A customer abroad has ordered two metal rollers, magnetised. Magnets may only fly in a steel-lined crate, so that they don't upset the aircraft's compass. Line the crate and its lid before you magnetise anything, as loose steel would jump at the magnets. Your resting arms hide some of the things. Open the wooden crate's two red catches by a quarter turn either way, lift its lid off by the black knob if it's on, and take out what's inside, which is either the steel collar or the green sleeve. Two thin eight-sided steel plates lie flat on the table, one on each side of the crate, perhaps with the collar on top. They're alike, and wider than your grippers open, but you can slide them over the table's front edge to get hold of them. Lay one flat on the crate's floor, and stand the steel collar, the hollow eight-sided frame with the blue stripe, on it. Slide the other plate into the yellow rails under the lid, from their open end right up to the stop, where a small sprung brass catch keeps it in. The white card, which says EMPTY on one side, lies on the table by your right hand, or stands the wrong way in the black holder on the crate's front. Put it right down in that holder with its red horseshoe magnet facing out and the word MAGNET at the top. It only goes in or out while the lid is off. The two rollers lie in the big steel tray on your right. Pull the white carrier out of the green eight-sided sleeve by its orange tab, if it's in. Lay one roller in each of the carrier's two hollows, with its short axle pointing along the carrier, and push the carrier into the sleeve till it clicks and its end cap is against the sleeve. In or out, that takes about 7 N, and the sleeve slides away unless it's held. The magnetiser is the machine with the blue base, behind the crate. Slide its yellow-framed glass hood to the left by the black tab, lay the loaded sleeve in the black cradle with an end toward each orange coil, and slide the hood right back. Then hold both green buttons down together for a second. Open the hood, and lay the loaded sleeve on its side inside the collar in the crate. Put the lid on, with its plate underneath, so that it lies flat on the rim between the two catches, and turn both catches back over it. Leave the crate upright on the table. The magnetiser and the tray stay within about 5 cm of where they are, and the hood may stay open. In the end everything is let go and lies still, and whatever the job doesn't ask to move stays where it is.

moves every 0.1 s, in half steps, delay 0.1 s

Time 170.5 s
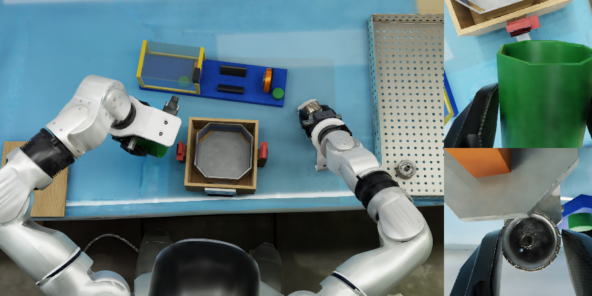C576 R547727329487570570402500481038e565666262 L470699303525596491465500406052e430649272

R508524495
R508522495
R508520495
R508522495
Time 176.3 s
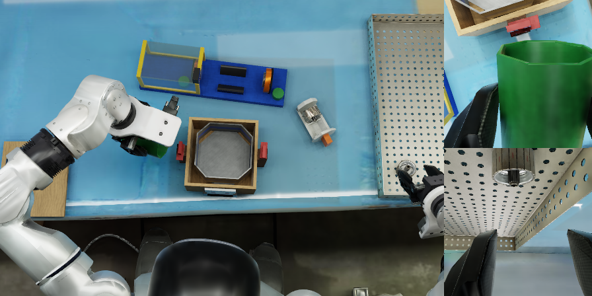C576 R594719296490574567401500485047e575656236 L470699303525596491465500406052e430649272

R518508484
R515508486
R511506489
R509506489
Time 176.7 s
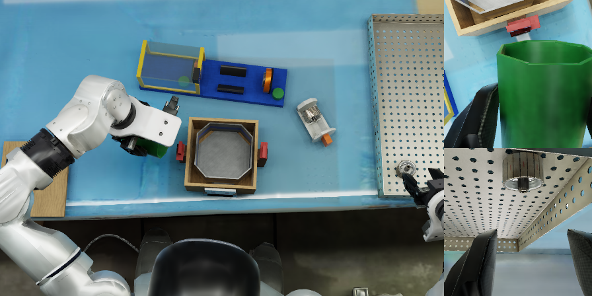C576 R595719295491574567401500486047e575657236 L470699303525596491465500406052e430649272

R509508489
R509506489
R507504491
R504502496
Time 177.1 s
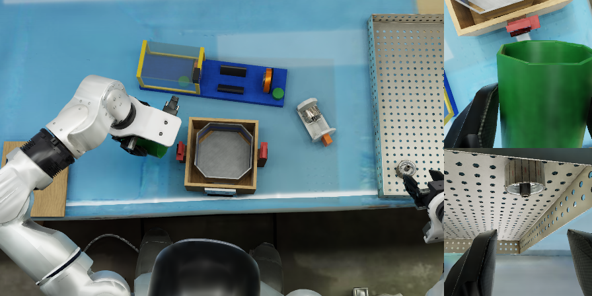C576 R596720294491574567401500486047e575657236 L470699303525596491465500406052e430649272

R504502496
R504500498
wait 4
R501516508
R500534516
